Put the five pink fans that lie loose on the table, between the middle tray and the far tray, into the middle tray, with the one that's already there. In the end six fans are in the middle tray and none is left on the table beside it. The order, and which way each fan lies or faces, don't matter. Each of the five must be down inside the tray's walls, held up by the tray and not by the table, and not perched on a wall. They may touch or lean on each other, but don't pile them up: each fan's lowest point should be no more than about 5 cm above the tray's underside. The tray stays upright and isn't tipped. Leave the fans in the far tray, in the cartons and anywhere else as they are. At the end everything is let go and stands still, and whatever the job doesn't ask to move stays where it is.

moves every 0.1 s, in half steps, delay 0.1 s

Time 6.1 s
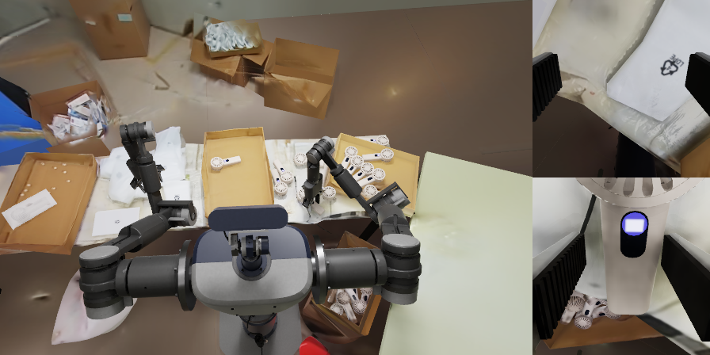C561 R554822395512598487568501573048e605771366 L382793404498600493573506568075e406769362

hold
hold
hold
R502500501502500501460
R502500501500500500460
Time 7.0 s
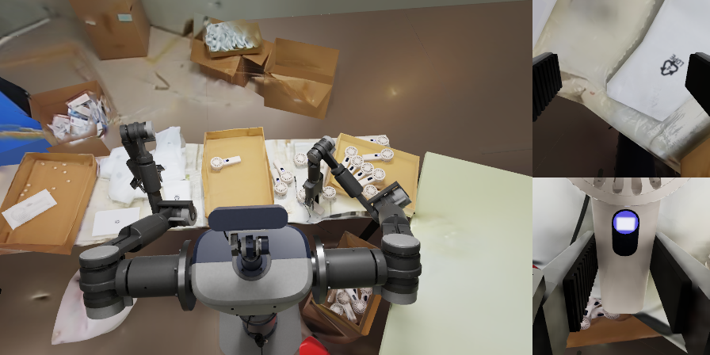C561 R555822396513598488568500573031e606770367 L382793404498600493573506568075e406769362

R500482500
R500462500
R492430504502494501490
R485404506502488501490
R478424509502488501490
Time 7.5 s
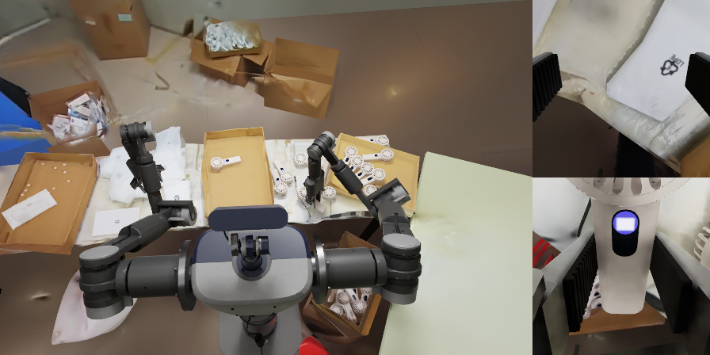C561 R555812395514598487566500575031e604767370 L382793404498600493573506568075e406769362

R473452510502490501490
R484476505502494501490e494476519
R495492502e505486510
hold
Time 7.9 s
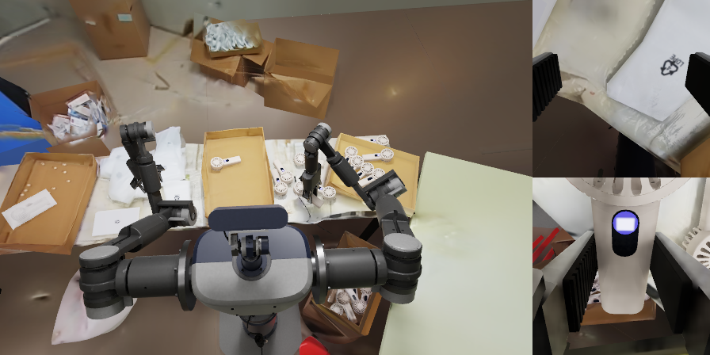C561 R550803396513599489562500579032e600762376 L382793404498600493573506568075e406769362

hold
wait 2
R494486500500496500490
R487472502500494500490
R447472507500484500490
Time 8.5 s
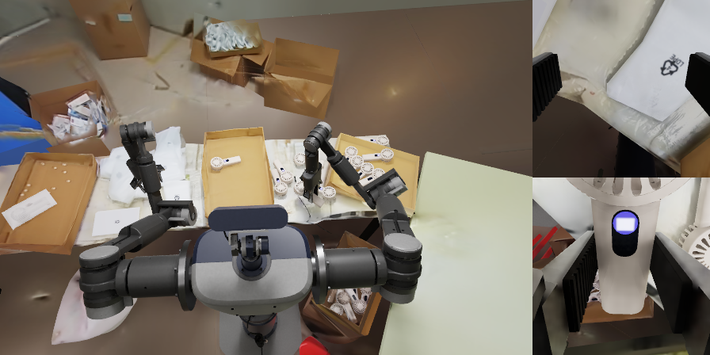C561 R550800396514598490560500580032e597759377 L382793404498600493573506568075e406769362

R409478511500472500490
R386486512502462501490
R380494512502456501490
R380496510502452501490
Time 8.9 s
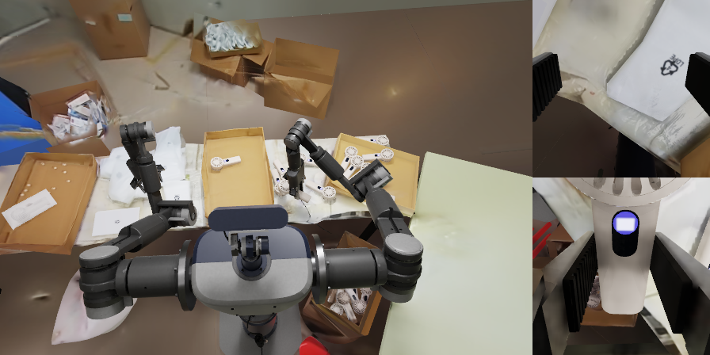C561 R529798399516598494538500593032e582753381 L382793404498600493573506568075e406769362

R384494511502450501490
R387496510500452500490
R387498510500454500490
R382508510502456501490
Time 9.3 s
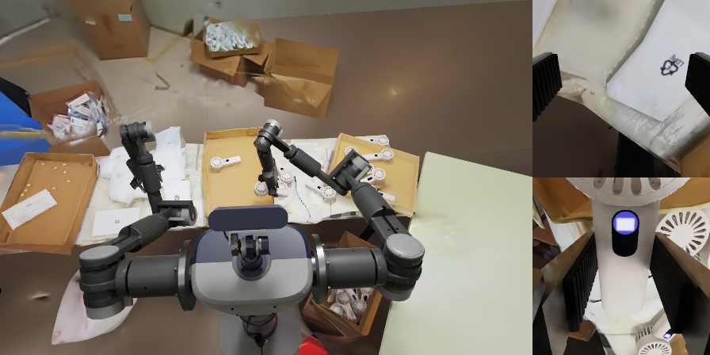C561 R508798401517599499506500600032e566745383 L382793404498600493573506568075e406769362

R383518509502458501490
R425548502500470500490
R463576498500482500490
R491580497500494500490
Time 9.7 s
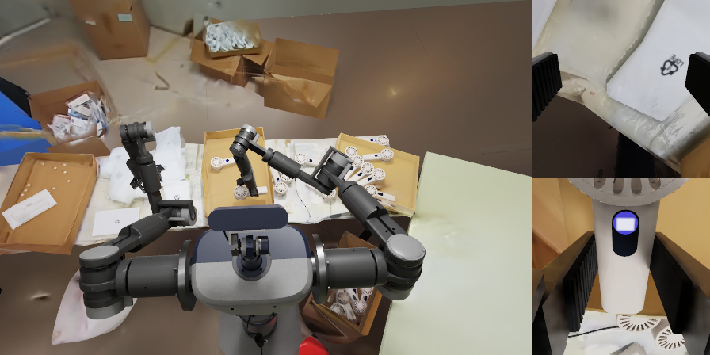C561 R489805404515599505480498598032e552740380 L382793404498600493573506568075e406769362

R500572494e507524492
R501552496e506512496
R503532499
R501516498
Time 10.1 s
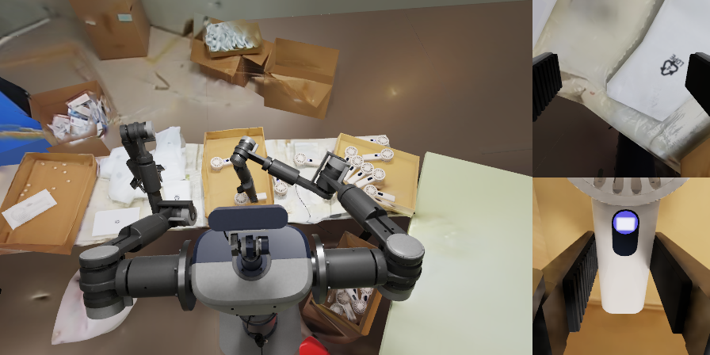C561 R488818403515599505478498598032e553745378 L382793404498600493573506568075e406769362

R501504498
hold
hold
R500498500500500500520
R500498500500500500520
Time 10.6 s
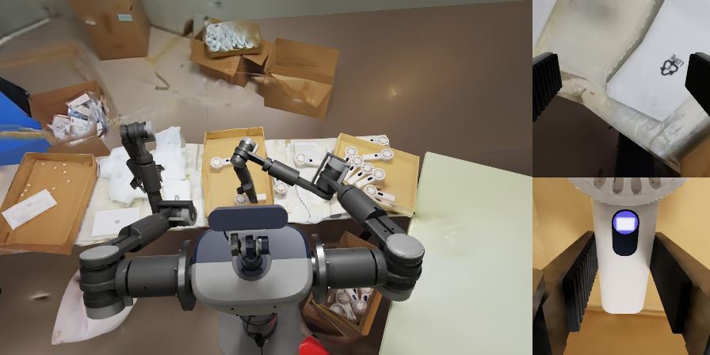C561 R488819403515599505478498598032e553745378 L382793404498600493573506568075e406769362

R500484500500500500519
R500472500500500500507
R513444505499504502500
R529420508499510504500
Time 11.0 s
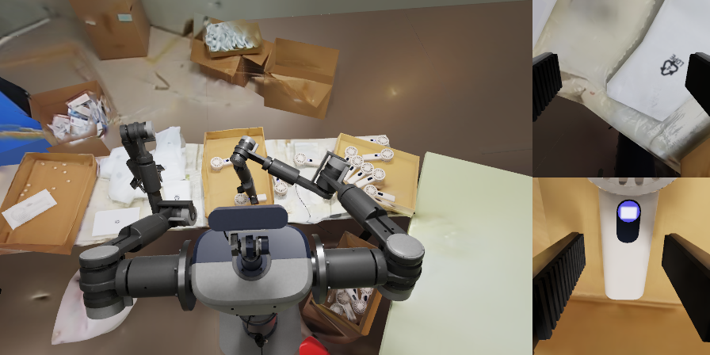C561 R489815402515599504478499598049e554744379 L382793404498600493573506568075e406769362

R565432520500522506500
R597450527501530511500
R614472531500534513500
R613486528500536513500
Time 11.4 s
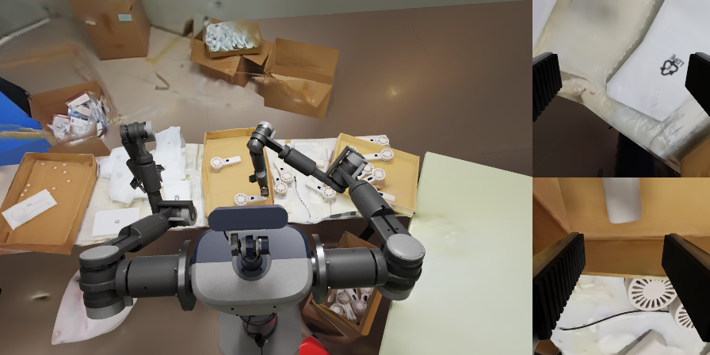C561 R503802406510599502495499600049e568744384 L382793404498600493573506568075e406769362

R616496527500540513500
R616502527500542513500
R617506527502542511500
R616508525502540511500
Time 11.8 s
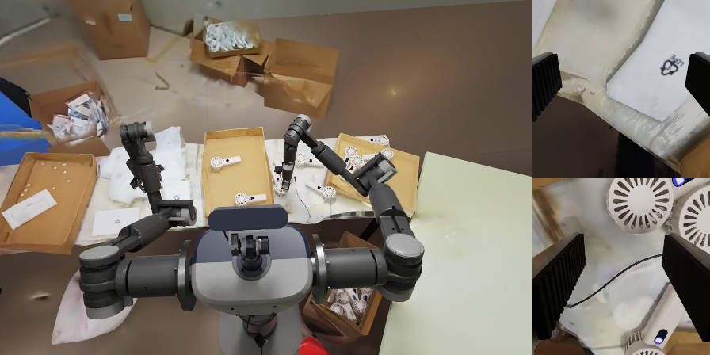C561 R526800411500600501524499597049e593750383 L382793404498600493573506568075e406769362

R617512523502538511500
R621518524505538510500
R611532523504530508500
R599544519502524505500
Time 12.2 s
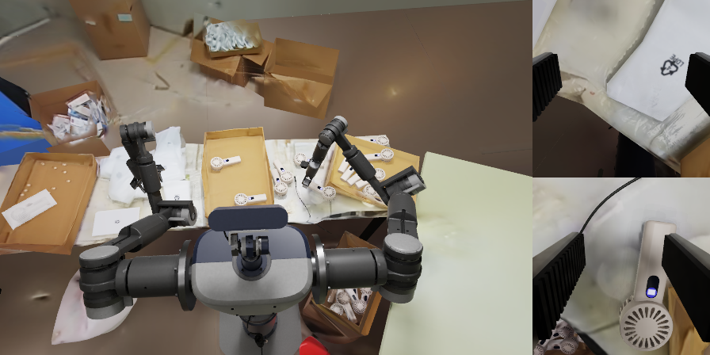C561 R548803416492600505550500587049e615756376 L382793404498600493573506568075e406769362

R564544509501516503500
R532538500500508500500
R509520499e518498489
R503506499e513492498
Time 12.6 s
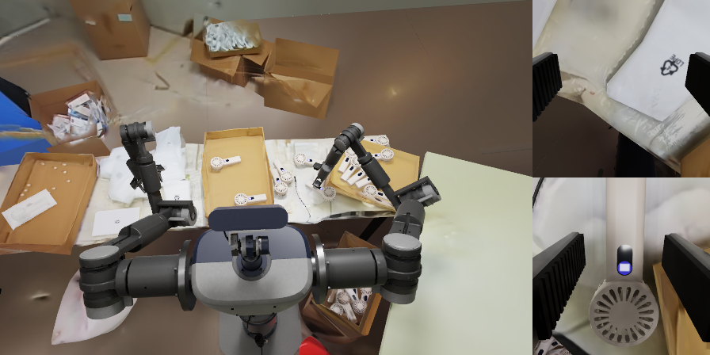C561 R559810418490599507557500582049e626759369 L382793404498600493573506568075e406769362

hold
hold
hold
R501508503
R501514504
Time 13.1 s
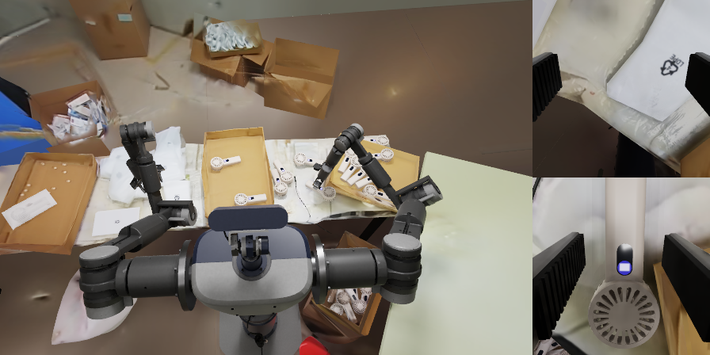C561 R559811418490599507558500582049e627758369 L382793404498600493573506568075e406769362

R501518503
R500522500
R498522499
R498520499e508498496
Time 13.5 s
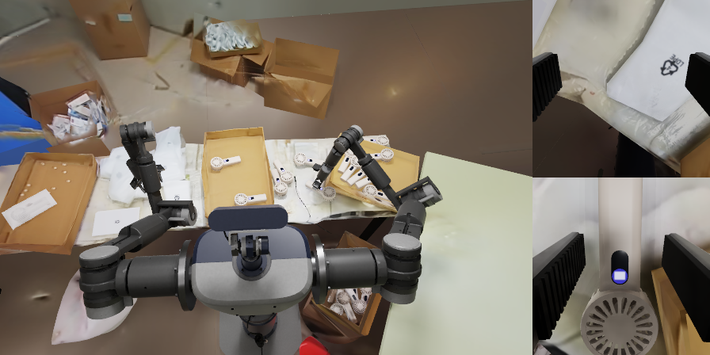C561 R559815419490599507558500581049e627759368 L382793404498600493573506568075e406769362

R497520501e510496497
R500522500
R500520500
R499518502
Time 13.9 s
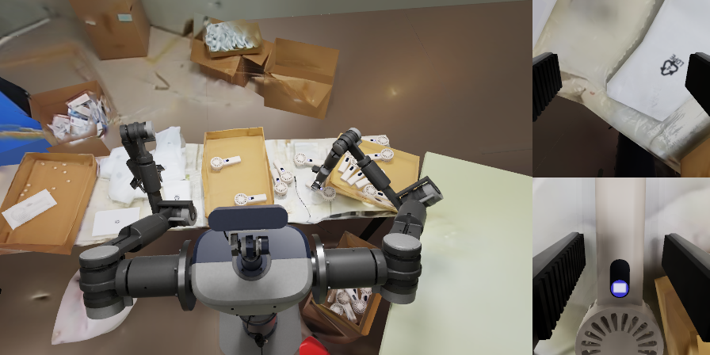C561 R559819419490599507558500582049e628759367 L382793404498600493573506568075e406769362

R498516499
R498514499
R500508500
hold
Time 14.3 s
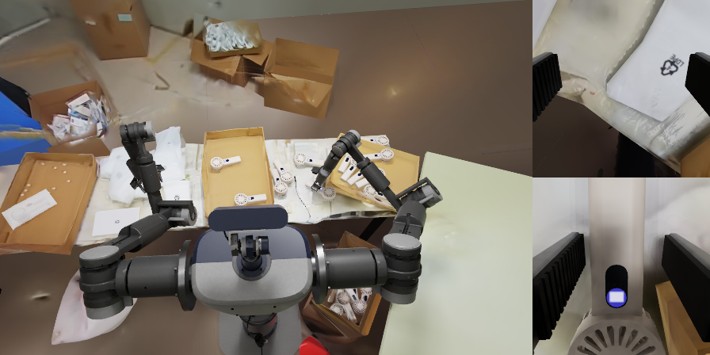C561 R559822419491599507558500581049e628760366 L382793404498600493573506568075e406769362

hold
hold
R498500499500500500460
R498500499500500500460
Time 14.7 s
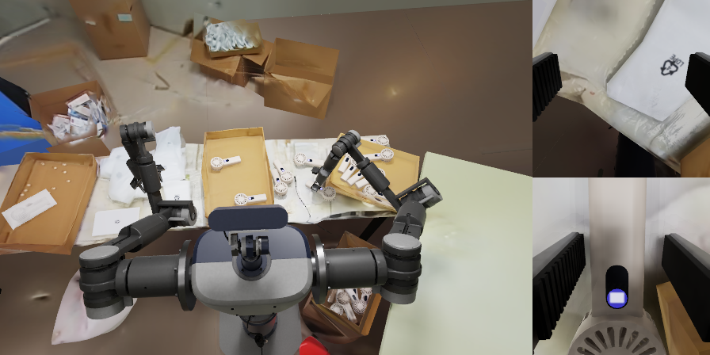C561 R559822419491599507558500581044e628760366 L382793404498600493573506568075e406769362

R500500500499500502462
R500500500500500500469
R502500501500500500469
R500500500500500500469
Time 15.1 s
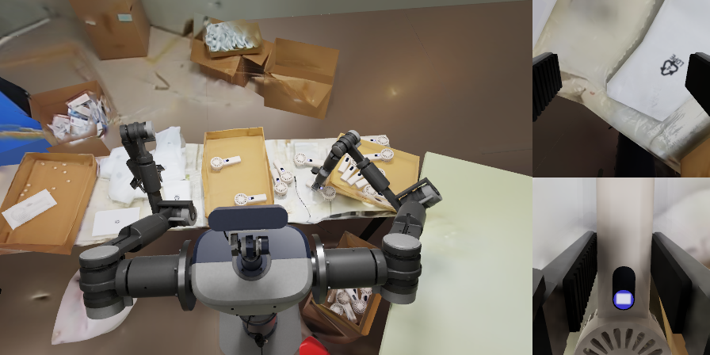C561 R558822419490599507558500582031e628760366 L382793404498600493573506568075e406769362

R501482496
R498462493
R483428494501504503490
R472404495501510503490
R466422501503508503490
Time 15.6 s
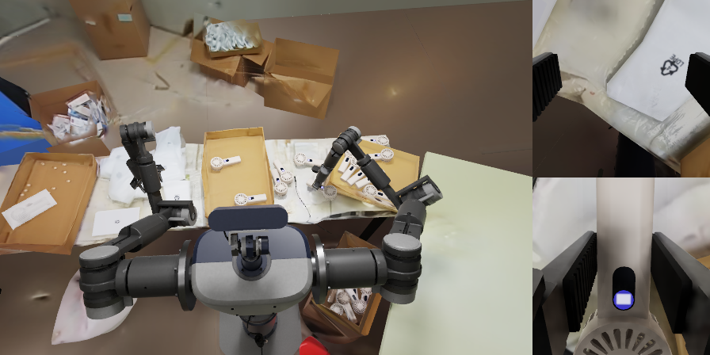C561 R557812417491599506560501580032e627758369 L382793404498600493573506568075e406769362

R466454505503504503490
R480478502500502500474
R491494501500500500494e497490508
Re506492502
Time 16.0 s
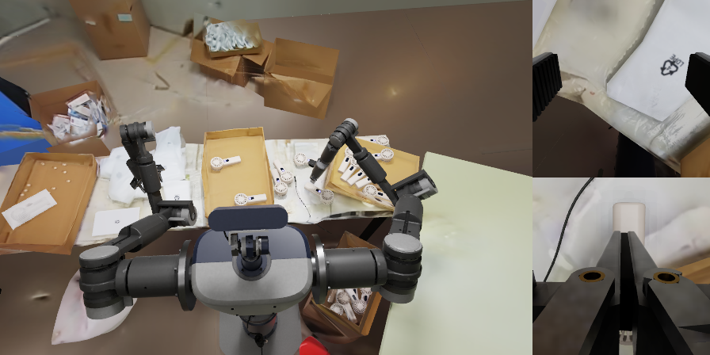C561 R551803417489599507562501578000e623755373 L382793404498600493573506568075e406769362

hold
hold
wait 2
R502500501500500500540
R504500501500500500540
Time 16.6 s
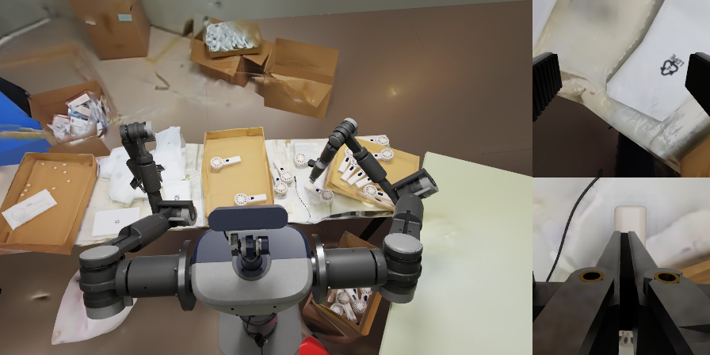C561 R552803417489599507562501578003e623754374 L382793404498600493573506568075e406769362

R507500504500500500540
R511500506500500500540
R513500506501500498533
R513500506503500499522e516484501
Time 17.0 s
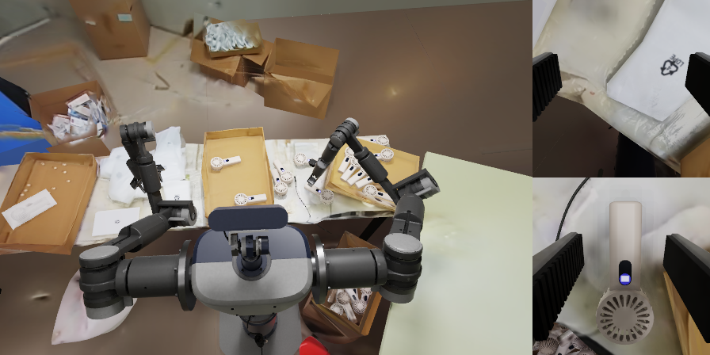C561 R553804418490599507563501578057e624753373 L382793404498600493573506568075e406769362

R507500504502500501508e516484501
R509500503
R504500501
hold
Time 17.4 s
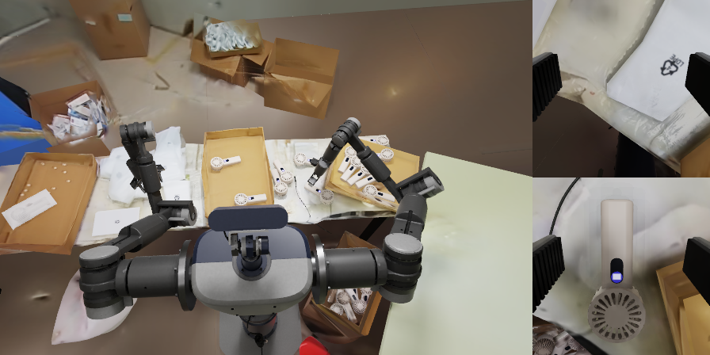C561 R555803419490599508563500578071e626752373 L382793404498600493573506568075e406769362

hold
hold
R503506492499500497479
R506512483497498497479
R506534483492498491485
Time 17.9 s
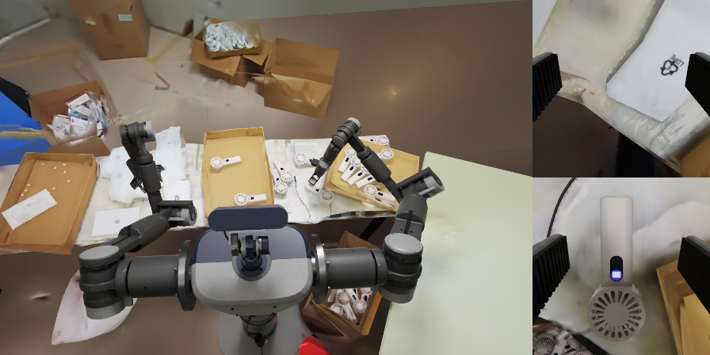C561 R555804418490599508563500578057e626752373 L382793404498600493573506568075e406769362

R505554485490498486500
R499548489491498490500
R498534493494498494500
R499526497496498494500
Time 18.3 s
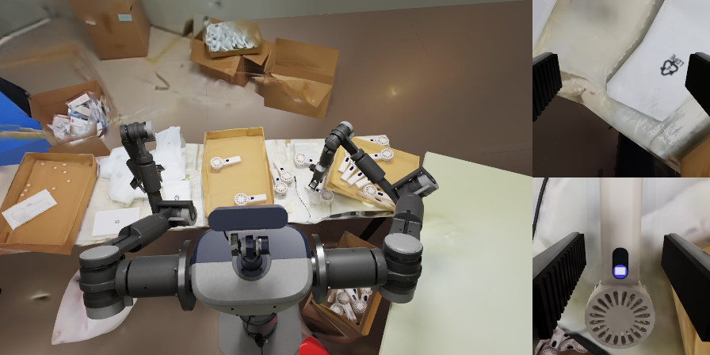C561 R557813416499600502562500578048e623754374 L382793404498600493573506568075e406769362

R499522497
R499520497e502498501
R501522498e503498499
R502522501
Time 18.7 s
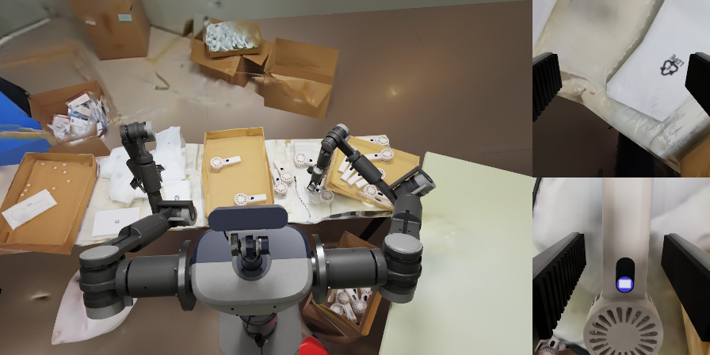C561 R556818415499600501561500579048e622755373 L382793404498600493573506568075e406769362

R501522498
R501518498
R501514498
R501508498
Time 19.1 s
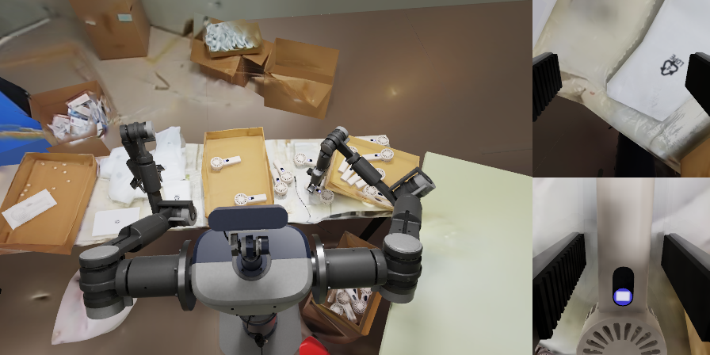C561 R556821415499600501561500579048e622755373 L382793404498600493573506568075e406769362

hold
hold
hold
R500500500498500499460
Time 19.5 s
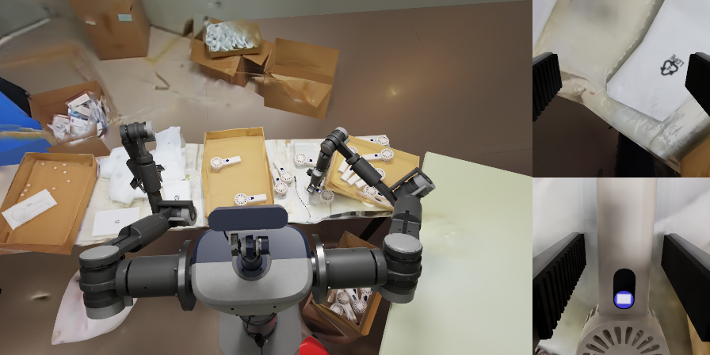C561 R556822415499600501561500579048e622756372 L382793404498600493573506568075e406769362

R500500500498500499460
R497500501500500500462
R498500499500500500469
R500500500500500500469
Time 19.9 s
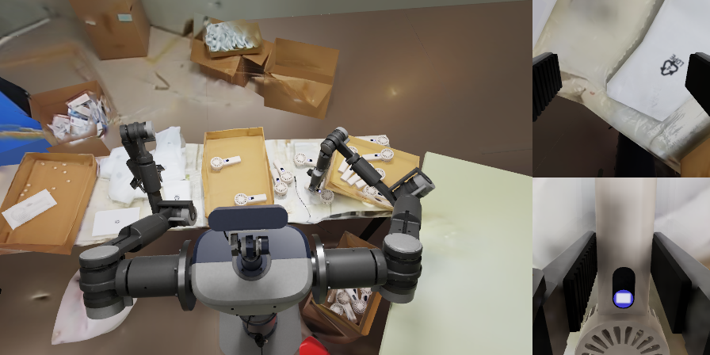C561 R557822415500600500562500579031e622756373 L382793404498600493573506568075e406769362

R500500500500500500469
R500482500
R500464500
R490430505502504501490
R482404509502510501490
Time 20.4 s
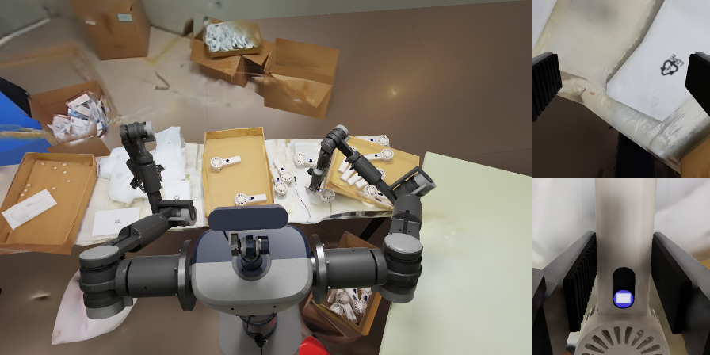C561 R557817415501600499562500579031e622754374 L382793404498600493573506568075e406769362

R475422512501510503490
R473450512501508503490
R484476505
R493494502
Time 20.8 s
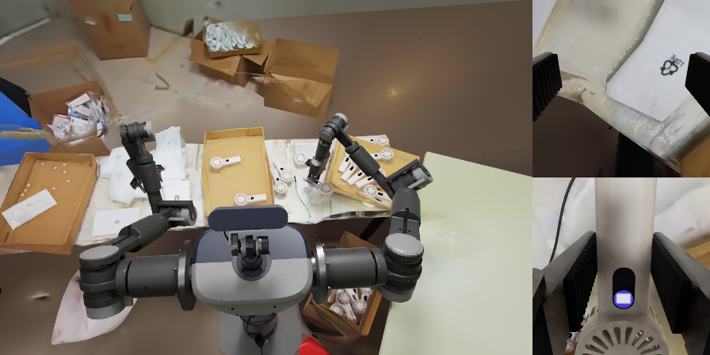C561 R553804416500600500567501574031e617749379 L382793404498600493573506568075e406769362

hold
hold
R493484502
R488470504500504500490
R448470516502512501490
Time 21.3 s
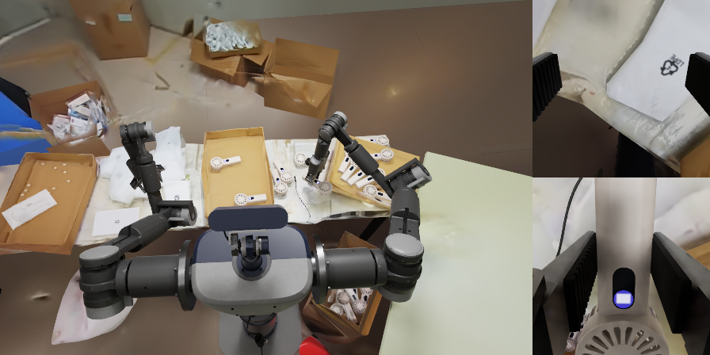C561 R552802416500600499567501574031e615748380 L382793404498600493573506568075e406769362

R409478526501518503490
R382486529501524503490
R373494533501530503490
R369496529501532504490
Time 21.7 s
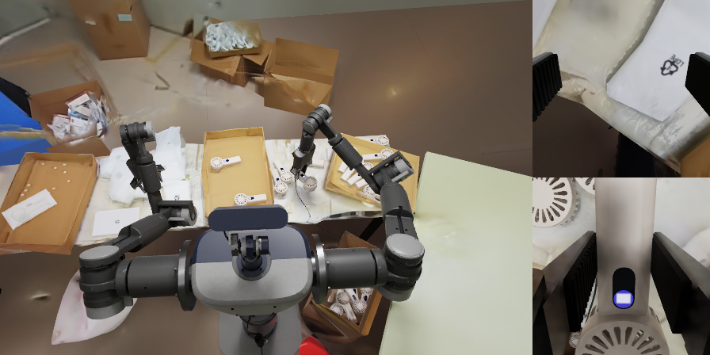C561 R534798423499600501579500561031e599745385 L382793404498600493573506568075e406769362

R372496528501532504490
R375496527501532503490
R370496527501532503490
R368504527501526504490
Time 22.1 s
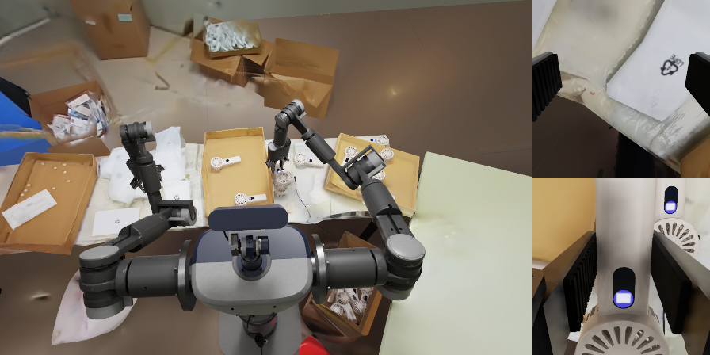C561 R509799430498600503593501538031e575741386 L382793404498600493573506568075e406769362

R373514526501522503490
R420548511499512502490
R470576494500502500490
R498584495
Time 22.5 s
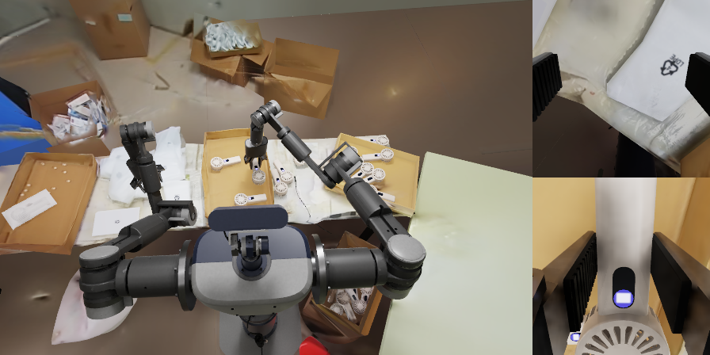C561 R489805436496600505597503525031e555735384 L382793404498600493573506568075e406769362

R499572496
R499550496
R499534496
R501516498
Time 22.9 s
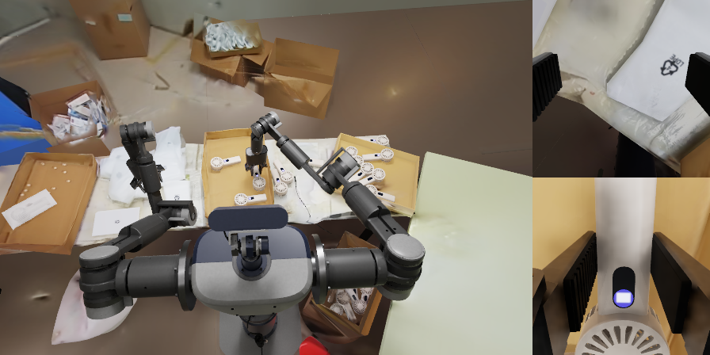C561 R489818435496600505597502524031e555740381 L382793404498600493573506568075e406769362

R501504498
hold
hold
R500498500500500500520
R500498500500500500520
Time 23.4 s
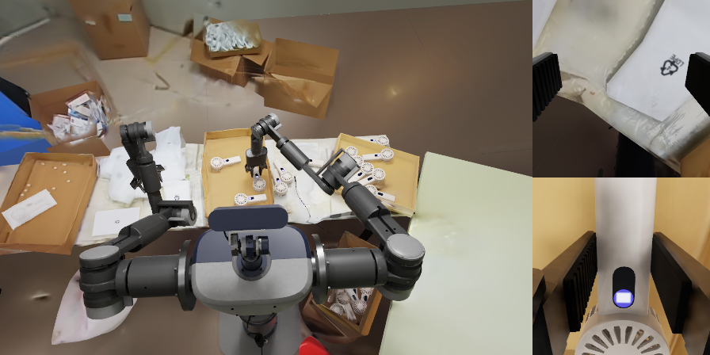C561 R489820435496600504597502524031e555741381 L382793404498600493573506568075e406769362

R500486500500500500519
R500472500500500500507
R506436506501498504500
R512406508504496508500
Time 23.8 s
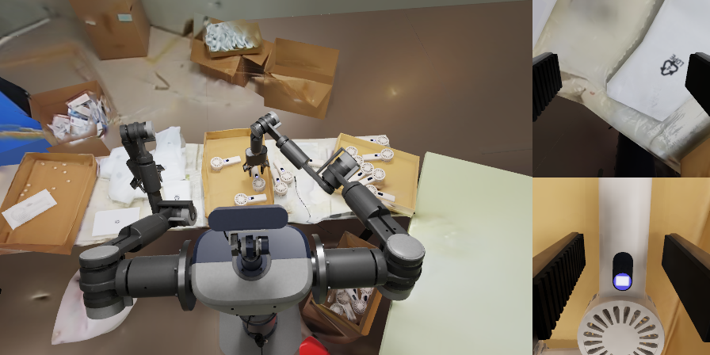C561 R489815434496600504597503526049e557740382 L382793404498600493573506568075e406769362

R548414531508492513500
R579428546511488518500
R610468557512488521500
R618498557512488521500
